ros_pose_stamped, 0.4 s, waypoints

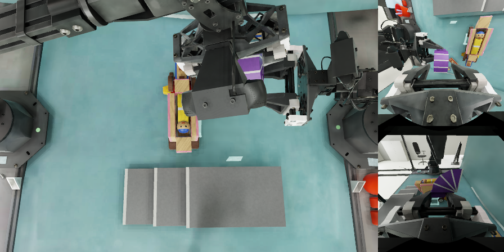R 52 -126 193, 5 98 -17, 100 -5 -1, 38. L 56 -81 288, 2 -40 -92, -2 92 -40, 66. Camera -131 8 668, 21 -1 -98, 0 -100 1
right_pose: {position: {x: 0.0522, y: -0.1263, z: 0.1931}, orientation: {x: -0.557, y: -0.526, z: -0.463, w: 0.446}}
right_gripper: {position: 0.0382}
left_pose: {position: {x: 0.0562, y: -0.0809, z: 0.2876}, orientation: {x: -0.014, y: 0.979, z: -0.204, w: 0.009}}
left_gripper: {position: 0.0658}

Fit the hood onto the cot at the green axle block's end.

right_pose: {position: {x: 0.0513, y: -0.1263, z: 0.1824}, orientation: {x: -0.561, y: -0.532, z: -0.451, w: 0.445}}
right_gripper: {position: 0.0000}
left_pose: {position: {x: 0.0553, y: -0.0864, z: 0.2738}, orientation: {x: -0.004, y: 0.979, z: -0.205, w: 0.008}}
left_gripper: {position: 0.0665}
